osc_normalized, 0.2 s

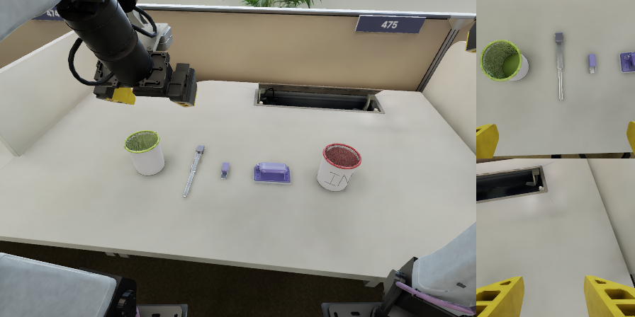R 346 -423 354, 63 -27 -73, -33 -94 7, 43. L 287 172 287, 48 -8 -88, -13 -99 2, 94. Camera -89 33 505, 72 -1 -70, -1 -100 0

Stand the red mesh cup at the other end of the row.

[0.000, 0.000, 0.000, 0.000, 0.000, 0.000, 0.09, -0.002, 0.265, 0.040, 0.004, 0.019, 0.080, -1.00]
